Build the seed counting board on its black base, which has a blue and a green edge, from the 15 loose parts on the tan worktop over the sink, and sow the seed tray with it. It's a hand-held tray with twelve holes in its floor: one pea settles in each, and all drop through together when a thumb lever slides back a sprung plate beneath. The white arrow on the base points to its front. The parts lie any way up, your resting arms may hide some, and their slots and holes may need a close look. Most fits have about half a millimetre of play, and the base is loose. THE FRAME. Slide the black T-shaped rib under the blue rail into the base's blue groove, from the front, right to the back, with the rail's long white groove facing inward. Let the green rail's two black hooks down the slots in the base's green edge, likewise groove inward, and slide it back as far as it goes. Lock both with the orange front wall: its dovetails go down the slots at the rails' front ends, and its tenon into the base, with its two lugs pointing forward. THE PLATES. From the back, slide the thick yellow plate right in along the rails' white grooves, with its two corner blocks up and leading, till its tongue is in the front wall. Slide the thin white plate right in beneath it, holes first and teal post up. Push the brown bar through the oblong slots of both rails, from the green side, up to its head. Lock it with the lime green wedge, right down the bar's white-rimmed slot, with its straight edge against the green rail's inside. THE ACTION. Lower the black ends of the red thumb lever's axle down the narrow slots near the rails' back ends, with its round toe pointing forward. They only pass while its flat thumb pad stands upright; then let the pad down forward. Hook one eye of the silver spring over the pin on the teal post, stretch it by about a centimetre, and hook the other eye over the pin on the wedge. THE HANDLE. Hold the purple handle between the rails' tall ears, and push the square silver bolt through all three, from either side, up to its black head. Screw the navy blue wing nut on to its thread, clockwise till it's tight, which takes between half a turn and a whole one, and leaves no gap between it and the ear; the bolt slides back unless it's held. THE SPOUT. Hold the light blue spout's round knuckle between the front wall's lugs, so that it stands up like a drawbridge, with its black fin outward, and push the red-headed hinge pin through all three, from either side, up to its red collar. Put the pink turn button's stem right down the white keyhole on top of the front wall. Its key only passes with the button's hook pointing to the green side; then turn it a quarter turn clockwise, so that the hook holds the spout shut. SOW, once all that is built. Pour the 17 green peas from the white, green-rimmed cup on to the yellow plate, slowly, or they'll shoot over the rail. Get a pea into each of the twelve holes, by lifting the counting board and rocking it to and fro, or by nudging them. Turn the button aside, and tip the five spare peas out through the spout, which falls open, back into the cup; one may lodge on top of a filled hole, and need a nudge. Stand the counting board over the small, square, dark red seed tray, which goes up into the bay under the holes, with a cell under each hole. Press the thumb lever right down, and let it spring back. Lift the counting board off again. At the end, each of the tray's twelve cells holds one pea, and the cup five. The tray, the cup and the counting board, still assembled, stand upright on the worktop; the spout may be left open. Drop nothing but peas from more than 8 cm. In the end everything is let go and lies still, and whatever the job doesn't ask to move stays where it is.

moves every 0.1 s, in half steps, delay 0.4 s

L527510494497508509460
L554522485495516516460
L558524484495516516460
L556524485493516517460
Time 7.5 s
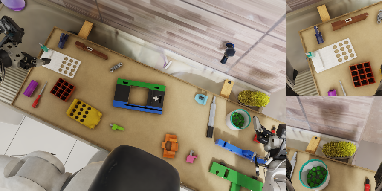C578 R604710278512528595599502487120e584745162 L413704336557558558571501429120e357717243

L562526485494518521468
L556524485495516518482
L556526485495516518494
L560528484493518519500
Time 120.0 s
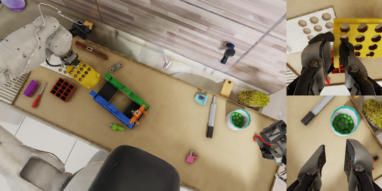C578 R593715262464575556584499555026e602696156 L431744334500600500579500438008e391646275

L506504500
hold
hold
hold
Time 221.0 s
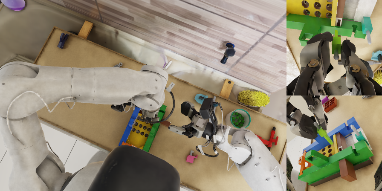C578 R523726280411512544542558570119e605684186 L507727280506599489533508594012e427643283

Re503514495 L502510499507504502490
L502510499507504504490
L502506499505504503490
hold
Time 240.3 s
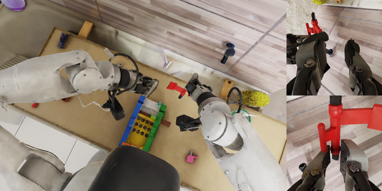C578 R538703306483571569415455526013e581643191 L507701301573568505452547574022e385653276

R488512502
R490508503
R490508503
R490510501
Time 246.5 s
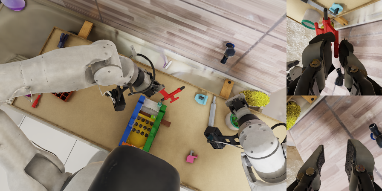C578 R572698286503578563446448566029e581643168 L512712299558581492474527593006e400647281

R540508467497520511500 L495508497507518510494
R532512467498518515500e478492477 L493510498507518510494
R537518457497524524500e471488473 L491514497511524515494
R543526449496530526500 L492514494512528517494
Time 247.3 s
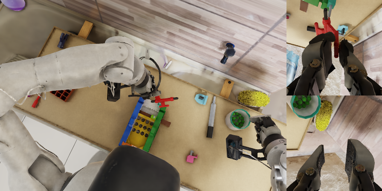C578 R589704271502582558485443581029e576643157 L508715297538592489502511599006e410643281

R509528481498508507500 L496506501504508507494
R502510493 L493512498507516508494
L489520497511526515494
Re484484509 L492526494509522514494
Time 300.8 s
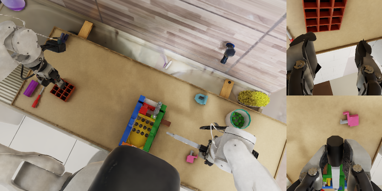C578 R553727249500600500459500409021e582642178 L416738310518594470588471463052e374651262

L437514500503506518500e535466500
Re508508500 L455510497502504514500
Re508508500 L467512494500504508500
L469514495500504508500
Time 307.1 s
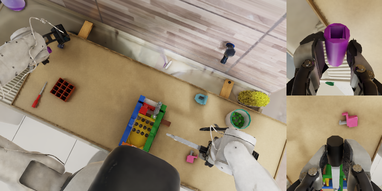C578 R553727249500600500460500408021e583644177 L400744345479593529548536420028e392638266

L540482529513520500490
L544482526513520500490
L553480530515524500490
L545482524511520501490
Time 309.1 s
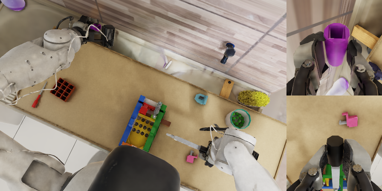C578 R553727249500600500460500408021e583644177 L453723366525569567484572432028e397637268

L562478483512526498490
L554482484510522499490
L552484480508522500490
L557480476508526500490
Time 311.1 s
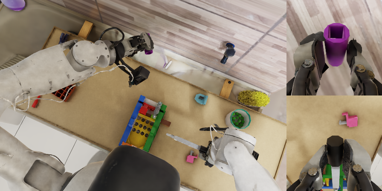C578 R553727249500600500460500408021e583644177 L506706337577550538449585491028e403634268

L524494457509522501490
L529494443511530501490
L522496456507522502490
L518496457507522502490
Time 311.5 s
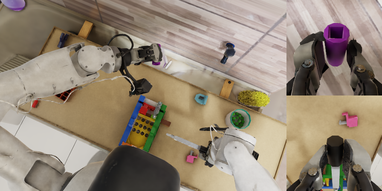C578 R553727249500600500460500408021e583644177 L512705327583549527448585506028e405634268

L522498441511530503490
L514498458507520502490
L512500457507520504490
L515500441512530505490
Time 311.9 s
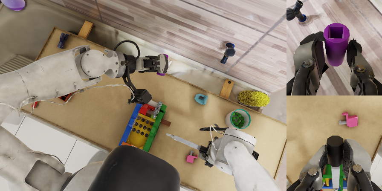C578 R553727249500600500460500408021e583644177 L517704317586549515449584520028e406633267

L512498457509522503490
L506500458509520503490
L505504442512530505490
L504506432514534506490
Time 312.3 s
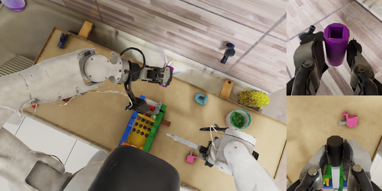C578 R553727249500600500460500408021e583644177 L520704306586551502452581534028e408632267

L501508435514534506490
L495510437515534508490
L492512442517534507490
L489512445517534507490
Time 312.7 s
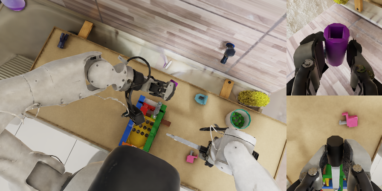C578 R553727249500600500460500408021e583644177 L522705295584554489458576550028e410631266

L486516448517532507490
L483516453517532507490
L480518456517532509490
L480518462519530509490
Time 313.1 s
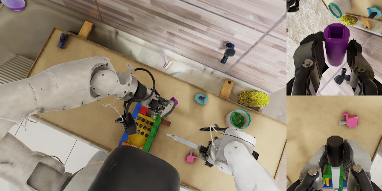C578 R553727249500600500460500408021e583644177 L520707281576560475469567567028e412629264

L479518465519530509490
L474520470522530510490
L473520475522530510490
L473520479522530510490e505496490
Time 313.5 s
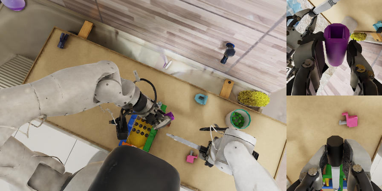C578 R553727249500600500460500408021e583644177 L516711272565568467483556581028e414628261

L473522485524530509490
L474520491523528507490
L475520495523526507490
L477518501524526509490
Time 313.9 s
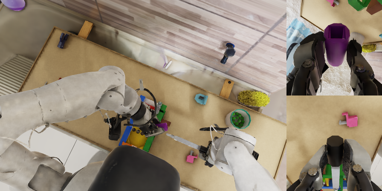C578 R553727249500600500460500408021e583644177 L510716266552578465499542591028e416626258

L476518505526526509490
L479516513528524508490
L483514514523522507490
L490508509516514504490e498500501
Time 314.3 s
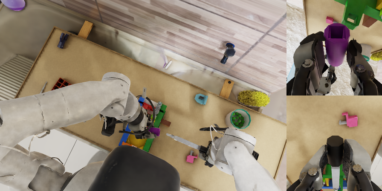C578 R553727249500600500460500408021e583644177 L504721264539587470516526595028e417625256

L494508508511508501490
L496510507509508501490
L498510507509506501490
L498508507509506501490
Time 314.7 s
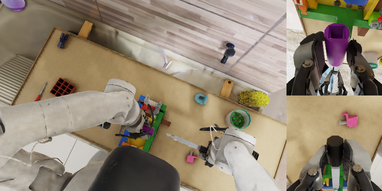C578 R553727249500600500460500408021e583644177 L500724266529594480531510595028e418624253

L496506507507506502490
L498506507507504502490
L498508507507504502490
L499506504506504500490
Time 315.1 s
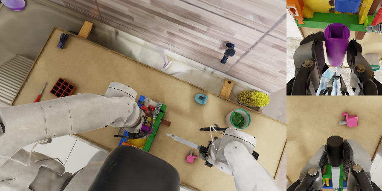C578 R553727249500600500460500408021e583644177 L499726268527595485536504593028e418624254

hold
hold
L501498504
L501498504
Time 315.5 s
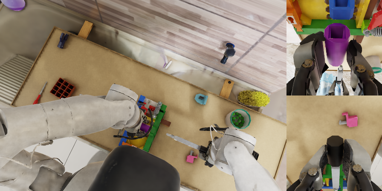C578 R553727249500600500460500408021e583644177 L498728269525596489539500592028e419624253

hold
L506498505
L508496506
L506498505
L502504499
L499508498
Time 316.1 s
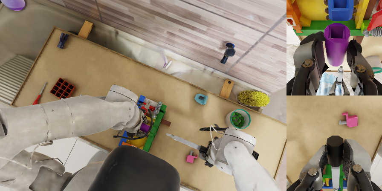C578 R553727249500600500460500408021e583644177 L498728270525596490540499592028e419624253

L499508498
L498504499
hold
hold
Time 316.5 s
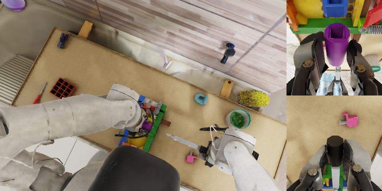C578 R553727249500600500460500408021e583644177 L499728270526596490539499592028e420624254

hold
L498504499
L498504499
hold
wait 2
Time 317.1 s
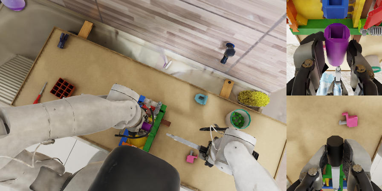C578 R553727249500600500460500408021e583644177 L499728270526596490540499592028e420624254

hold
L500504500
L500506500
L499508498
L500508500
L498510499
L498510499
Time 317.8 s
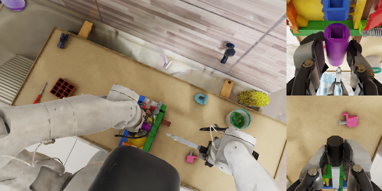C578 R553727249500600500460500408021e583644177 L499729270526596490540499592028e420624254

L500506500
hold
hold
hold
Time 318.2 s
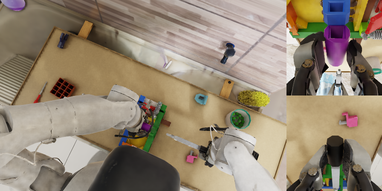C578 R553727249500600500460500408021e583644177 L499730270526596490540499592028e421625255

hold
L500506500
L500512500
L498512499
L498512499
L499512498
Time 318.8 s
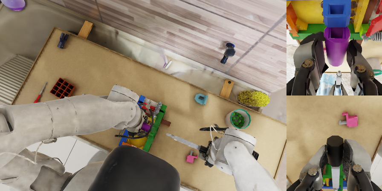C578 R553727249500600500460500408021e583644177 L499731270526596490540499592028e421625255

L499512498
L499510498
L498508499
L498508499
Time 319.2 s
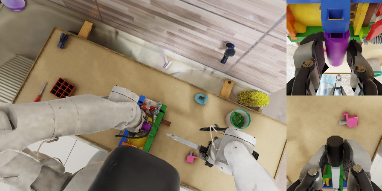C578 R553727249500600500460500408021e583644177 L499733270526596490540499592028e422625256

L499506498
hold
hold
hold
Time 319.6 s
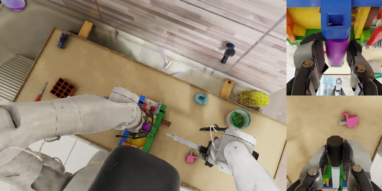C578 R553727249500600500460500408021e583644177 L499735270526596490540499592028e423625257

hold
L500498500499500504490
L500498500502500508490
L501498502504502505490
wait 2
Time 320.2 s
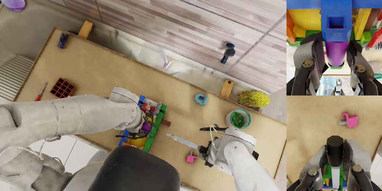C578 R553727249500600500460500408021e583644177 L499736270525596490540500592028e423625257

hold
hold
hold
hold
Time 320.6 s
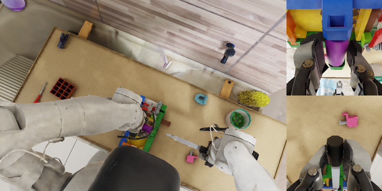C578 R553727249500600500460500408021e583644177 L499735270522597491540500592028e425625256

hold
L501498502
L502498501
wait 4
R489510504
R476518505
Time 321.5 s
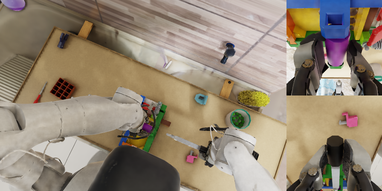C578 R553727249500600500460500408021e583644178 L499735270522597491540499592028e425625256

R474520504
R480516502
R484512501
R488510502
R488510502
R490510501
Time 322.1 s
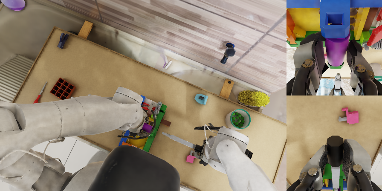C578 R549730250500600501460500409021e582643181 L499735270522597491540500592028e425625256

R490508501
R490508501
R492506500
R496502501
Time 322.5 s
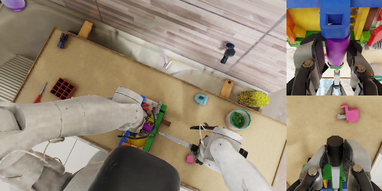C578 R547732250500600500460500409021e581642183 L499735270522597491540500592028e425625256

hold
hold
hold
L499502498497496497490
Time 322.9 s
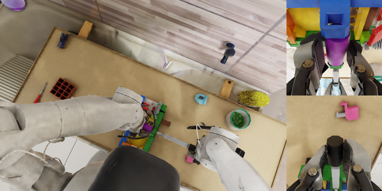C578 R545733250500600500460500408021e581642184 L499735270522597491540500592028e425625256

L499504498496492493490
L498502499496494495490
hold
hold
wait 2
